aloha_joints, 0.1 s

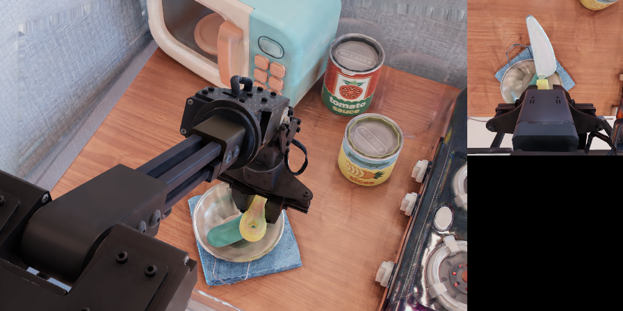R joints -3 4 31 0 51 -1, 278 -20 71, 6 -1 -100, -6 -100 1, 23. Camera -2 -101 585, 52 21 -83, 37 -93 0
[-0.056, 0.072, 0.537, -0.001, 0.883, -0.024, 0.41]

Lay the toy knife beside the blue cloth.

[-0.135, 0.039, 0.580, 0.009, 0.869, -0.111, 0.00]
